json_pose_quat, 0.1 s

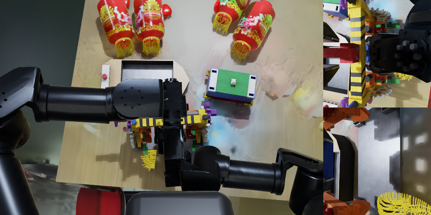R 353 -3 113, 67 4 -74, -6 100 0, 50. L 366 -2 266, 15 1 -99, -5 100 0, 36. Camera 155 20 1162, 24 0 -97, 0 -100 0
{"right": {"position": [0.353, -0.003, 0.113], "rotation": [0.362, -0.028, 0.932, 0.012], "gripper": 0.050}, "left": {"position": [0.366, -0.002, 0.266], "rotation": [0.076, -0.023, 0.997, 0.001], "gripper": 0.036}}

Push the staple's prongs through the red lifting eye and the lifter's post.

{"right": {"rotation": [0.362, -0.028, 0.932, 0.013], "gripper": 0.007}, "left": {"position": [0.368, -0.002, 0.296], "rotation": [0.085, -0.027, 0.996, -0.002], "gripper": 0.038}}
